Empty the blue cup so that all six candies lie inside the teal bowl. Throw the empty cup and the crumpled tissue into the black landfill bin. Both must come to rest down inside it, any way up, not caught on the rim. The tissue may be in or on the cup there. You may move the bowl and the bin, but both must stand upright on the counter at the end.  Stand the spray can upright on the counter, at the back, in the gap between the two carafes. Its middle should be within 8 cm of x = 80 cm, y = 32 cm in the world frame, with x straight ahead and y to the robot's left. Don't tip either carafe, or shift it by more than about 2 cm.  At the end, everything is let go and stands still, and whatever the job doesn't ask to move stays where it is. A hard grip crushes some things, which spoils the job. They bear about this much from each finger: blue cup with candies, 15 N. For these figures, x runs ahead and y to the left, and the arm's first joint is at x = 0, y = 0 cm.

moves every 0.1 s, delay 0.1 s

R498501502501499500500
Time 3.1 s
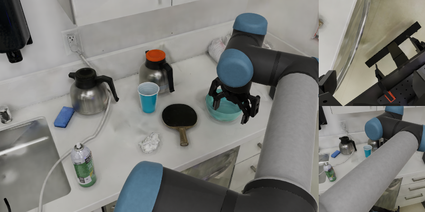C541 R551656416498600501577502436085

R492506509502494502500
R483512518505488503500
R473520527507481505500
R462525532510475506500
R451530535511470508500
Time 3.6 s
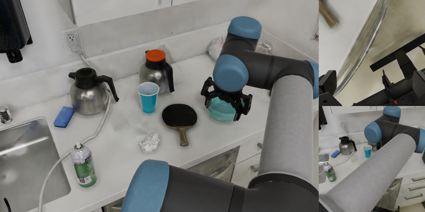C541 R543661425493599509588511453085

R440533534514465508500
R431534531516462509500
R423534524518459509500
R416533516519457509500
R411531505520456509500
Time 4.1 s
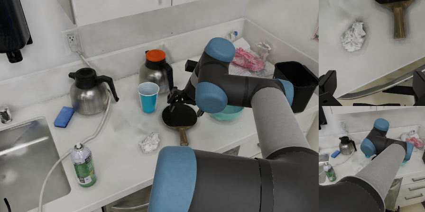C541 R508676438466591525593528523085

R409528493522456509500
R411525482522456510500
R415521471523458509500
R422517463522460509500
R430514456521464509500
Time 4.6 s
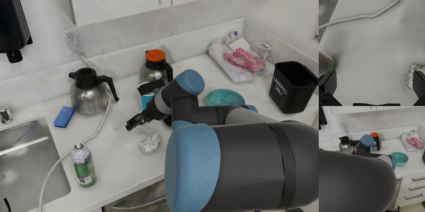C541 R473685431440576524558521579085

R441511454519468509500
R451508455517473508500
R462506460514478507500
R473505467510483505500
R484504478506489503500
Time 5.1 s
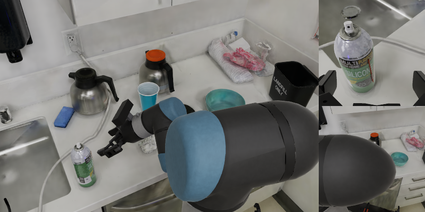C541 R451687412423562513517501598085

R493502489502495501500
R498502496
R500502498
R500502498
R500502498
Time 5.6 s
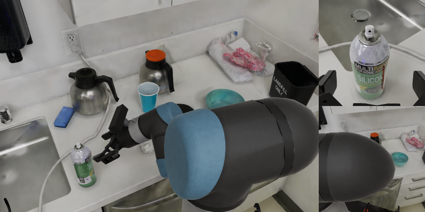C541 R450687410422562512515500599085

R500502498
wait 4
R495503501
R483511504
R467522507
R456530506
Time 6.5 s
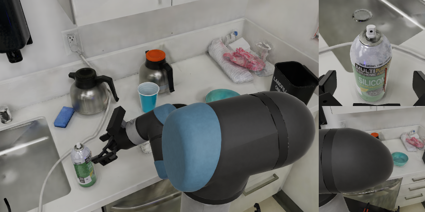C541 R445691411422562511515500599085

R456532503
R468524500
R484512500
R496502501
R500499502
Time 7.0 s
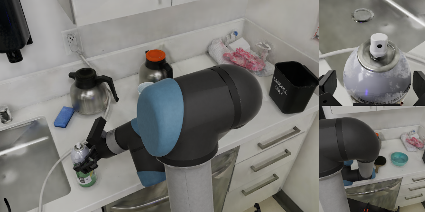C541 R432701411422562511514501599085

R500499502
R500499502
R500499502
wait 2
R500499501500500500460
R500499501500500500460
R500500500500500500460
R500500500500500501460
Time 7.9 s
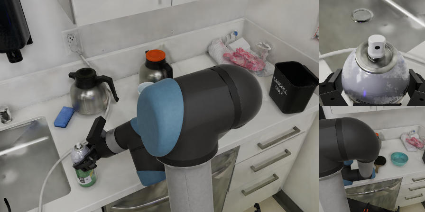C541 R432700411422562511515500599062

R500494500500500500460
R500488500500499500460
R500483500500499500460
R500482499
R500482500
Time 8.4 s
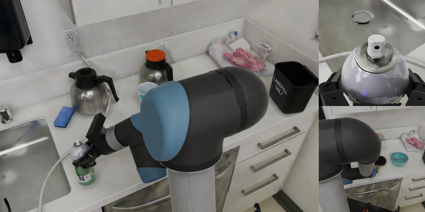C541 R432696411422562510514501599062

R500487500
R500494500
R499498500
R499498500
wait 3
R501495513501503501490
R504484550503509502490
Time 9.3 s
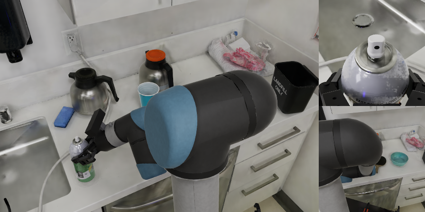C541 R432693412422561511514500599062

R513468600506517504490
R528454642508525506490
R524467602505518505490
R536462607506520506490
R550455617507522507490
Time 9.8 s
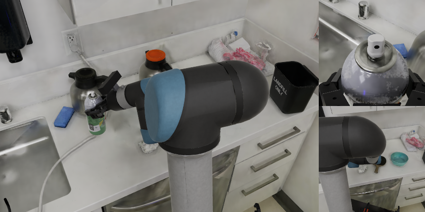C541 R440678456424554537540494591062

R546460603506519506490
R549465587505517505490
R547469574505515504490
R550467576506515505490
R525487533503507502490
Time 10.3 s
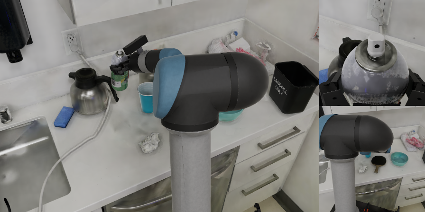C541 R464658500435542563566490575062

R507498509
R501502501
hold
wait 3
R498510511497501500490
R493533537492504498490
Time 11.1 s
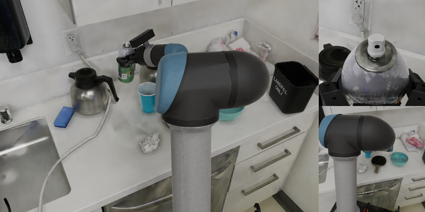C541 R465658503436541565567490573062

R486564566486507495490
R482588579483509493490
R481592570484508493490
R485571546488506495490
R492536520494503497490
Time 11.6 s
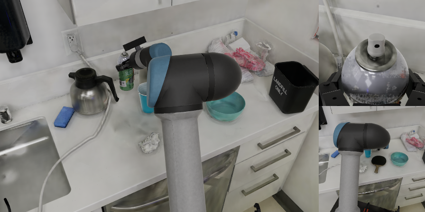C541 R459691532447560560575500566062

R497510504
hold
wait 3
R499506500
R500518500
R500524500
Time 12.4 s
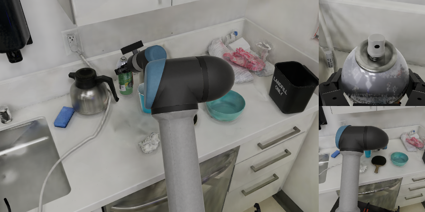C541 R458696533448561560576500565062

R500517500
R500507500
R500502500
R500502500
R500502500
R500502500
hold
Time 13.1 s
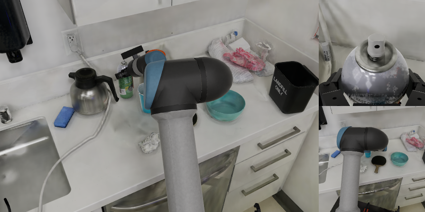C541 R458700533448562560576500565062

hold
R500501500500500500523
R500500500500500500523
R500500500500500500523
R500500500500500500516
